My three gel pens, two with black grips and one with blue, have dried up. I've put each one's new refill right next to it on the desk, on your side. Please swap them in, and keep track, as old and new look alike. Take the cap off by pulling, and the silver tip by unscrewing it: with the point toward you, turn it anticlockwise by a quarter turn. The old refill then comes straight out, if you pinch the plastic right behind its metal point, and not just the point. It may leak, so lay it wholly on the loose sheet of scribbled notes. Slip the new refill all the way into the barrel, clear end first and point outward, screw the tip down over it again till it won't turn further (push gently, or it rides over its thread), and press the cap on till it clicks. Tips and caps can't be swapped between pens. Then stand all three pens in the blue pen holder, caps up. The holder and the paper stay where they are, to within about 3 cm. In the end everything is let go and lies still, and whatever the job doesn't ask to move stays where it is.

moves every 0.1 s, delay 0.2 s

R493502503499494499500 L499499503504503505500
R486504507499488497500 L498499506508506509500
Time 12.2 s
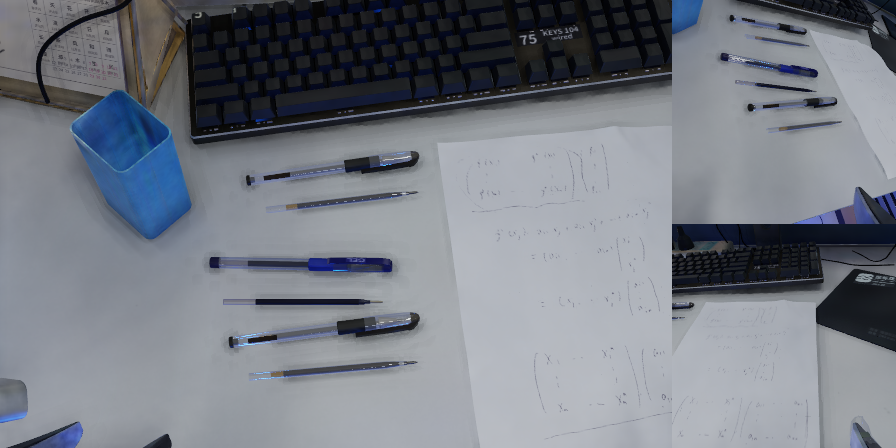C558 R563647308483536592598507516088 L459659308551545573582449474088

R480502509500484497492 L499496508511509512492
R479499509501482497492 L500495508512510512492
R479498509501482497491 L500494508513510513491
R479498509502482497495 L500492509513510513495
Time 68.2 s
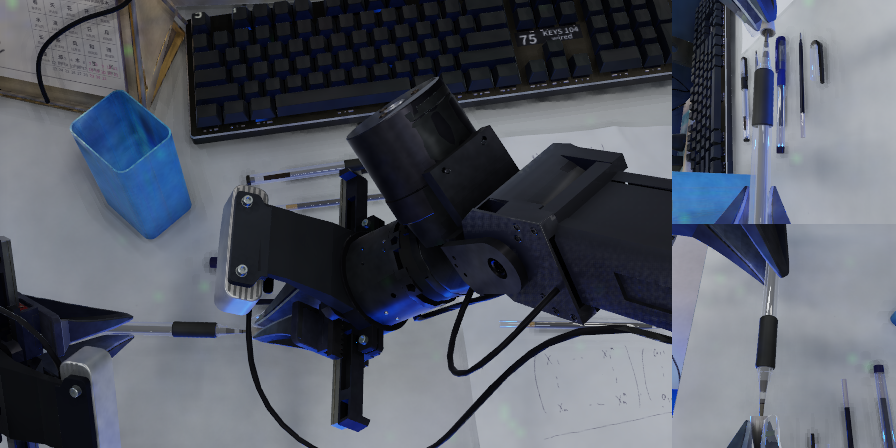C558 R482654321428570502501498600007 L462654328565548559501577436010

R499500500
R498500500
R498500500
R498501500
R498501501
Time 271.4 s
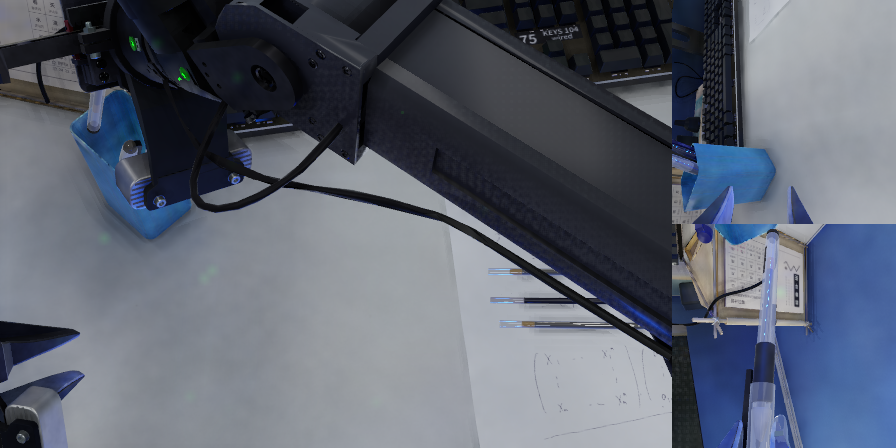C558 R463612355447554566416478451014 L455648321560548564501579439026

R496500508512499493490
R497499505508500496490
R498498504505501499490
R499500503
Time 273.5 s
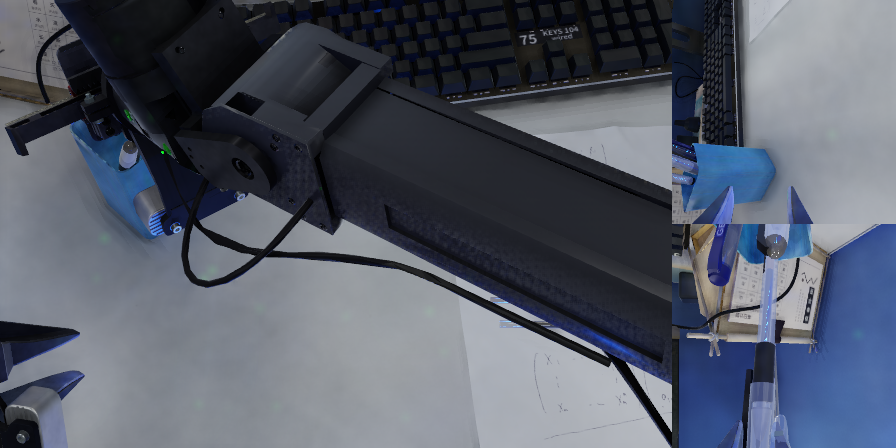C558 R459627360449550570417494444014 L455648321560548564501579439026

R488528511494491494490
R492533510493491492490
R497534505493492492490
R499521502495495495490
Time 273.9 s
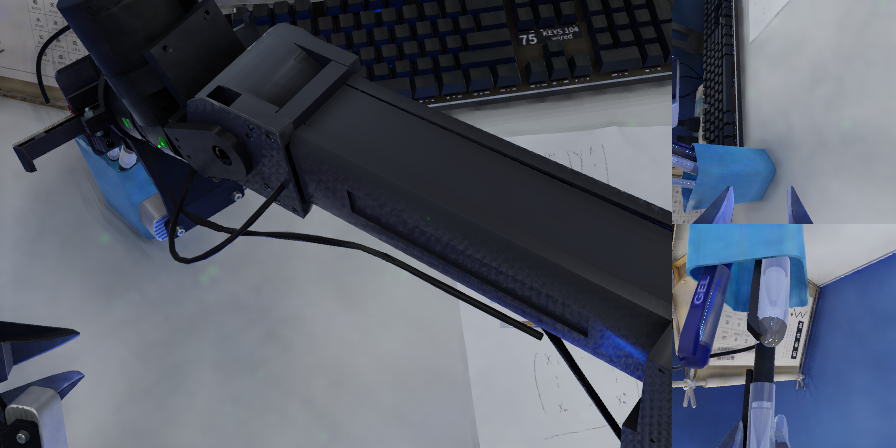C558 R455638364447556563422496438014 L455648321560548564501579439026

R498510499497497498490
R499505498498498499515
R500504499499499499515
R501505499499499499512
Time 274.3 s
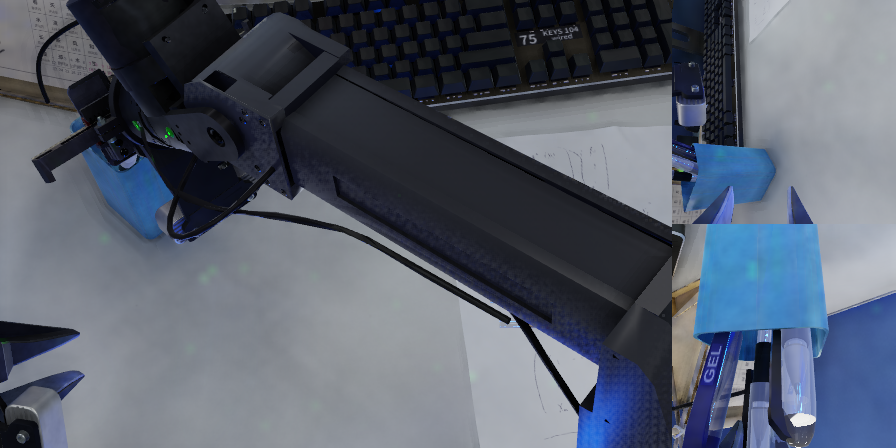C558 R455644366447561558425497434015 L455648321560548564501579439026

R501505499
R500505499
R501504500
R501503500
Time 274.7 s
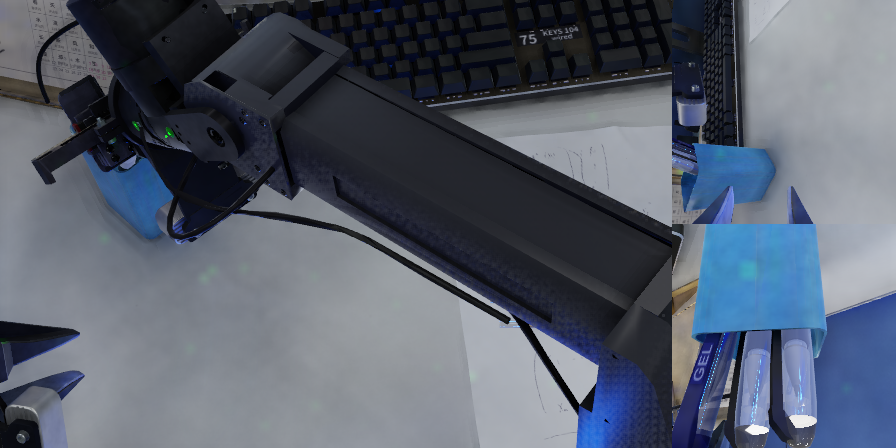C558 R455644365446562558425497434028 L455648321560548564501579439026

R512485489
R522468477
R526448472
R525441471502500503500
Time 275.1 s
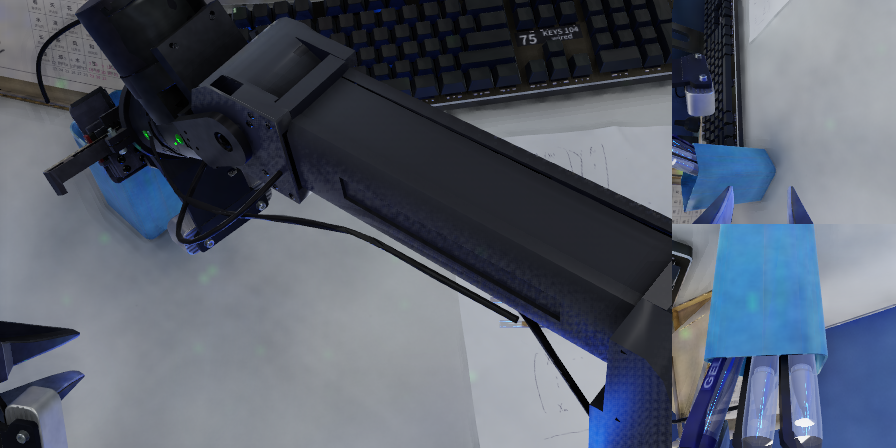C558 R458645363448565556425498433028 L455648321560548564501579439026

R516467481
R507491492
R502504498
R501502499
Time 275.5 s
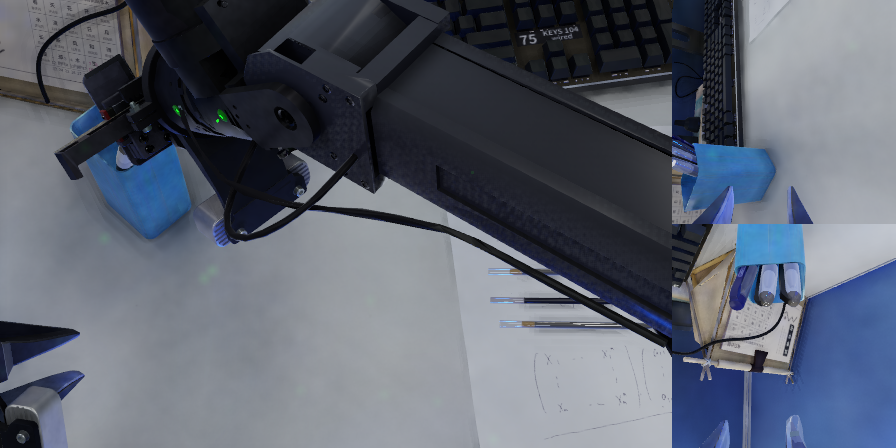C558 R465627355446562557426497432028 L455648321560548564501579439026

hold
hold
hold
hold
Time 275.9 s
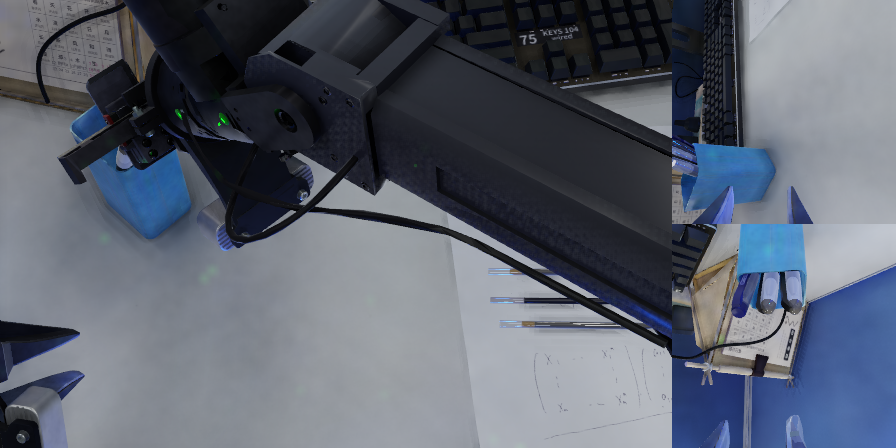C558 R466628354446562557426498433028 L455648321560548564501579439026

hold
hold
hold
hold
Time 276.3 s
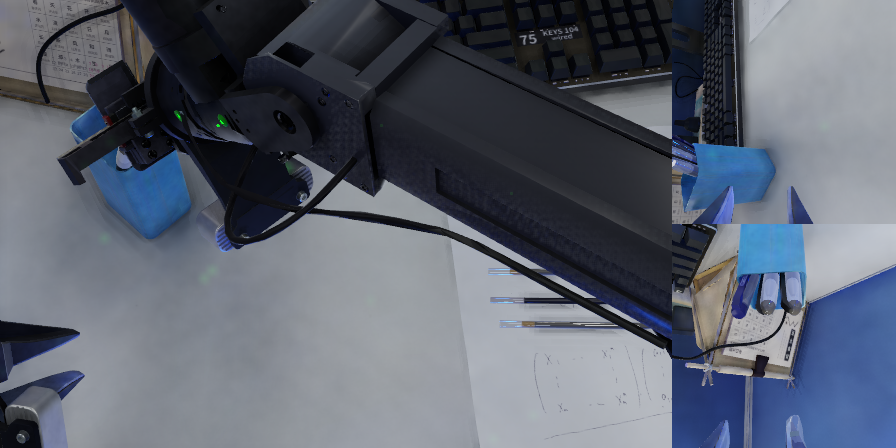C558 R466628354446563557426497433028 L455648321560548564501579439026

hold
hold
hold
hold
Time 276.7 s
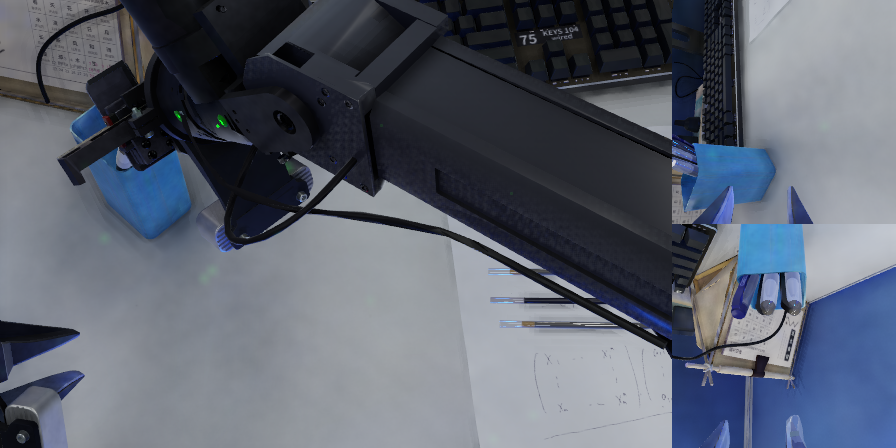C558 R466628354447563557426497433028 L455648321560548564501579439026

hold
hold
hold
hold
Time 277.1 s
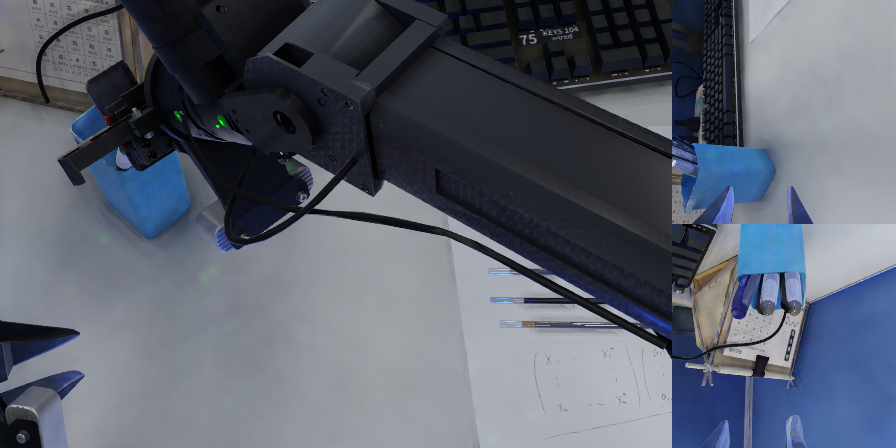C558 R466628354447563557426498433028 L455648321560548564501579439026

done
